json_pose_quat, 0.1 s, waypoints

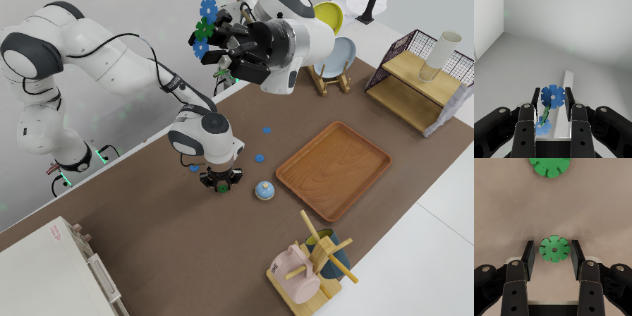R 455 -88 11, 0 0 -100, 55 84 1, 42. L 565 -171 682, 4 -90 43, 95 -10 -30, 32. Camera 877 -376 957, -42 36 -83, 65 76 -1
{"right": {"position": [0.455, -0.088, 0.011], "rotation": [0.001, 0.287, 0.958, 0.003], "gripper": 0.042}, "left": {"position": [0.565, -0.171, 0.682], "rotation": [0.501, 0.301, 0.443, -0.680], "gripper": 0.032}}

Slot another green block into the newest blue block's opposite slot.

{"right": {"position": [0.457, -0.087, 0.011], "rotation": [0.005, 0.290, 0.957, 0.003], "gripper": 0.037}, "left": {"rotation": [0.499, 0.302, 0.443, -0.681], "gripper": 0.000}}
